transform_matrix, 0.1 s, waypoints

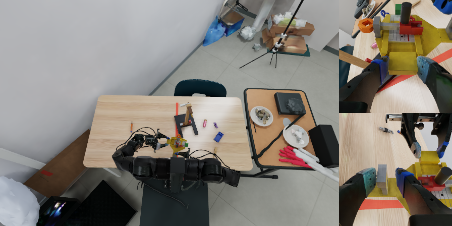R 152 4 108, 36 91 -22, 74 -14 66, 24. L 239 53 135, 8 -95 -29, -75 14 -65, 34. Camera -160 24 1328, 46 2 -89, 4 -100 0
right matrix: -0.564 0.742 0.363 0.152 0.399 -0.140 0.906 0.004 0.723 0.656 -0.217 0.108; gripper: 0.024
left matrix: -0.658 -0.749 0.075 0.239 -0.267 0.139 -0.954 0.053 0.704 -0.648 -0.291 0.135; gripper: 0.034

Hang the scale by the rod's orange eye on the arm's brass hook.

right matrix: -0.554 0.747 0.367 0.148 0.408 -0.141 0.902 -0.008 0.726 0.649 -0.227 0.110
left matrix: -0.658 -0.750 0.074 0.239 -0.259 0.132 -0.957 0.052 0.708 -0.648 -0.281 0.137; gripper: 0.000
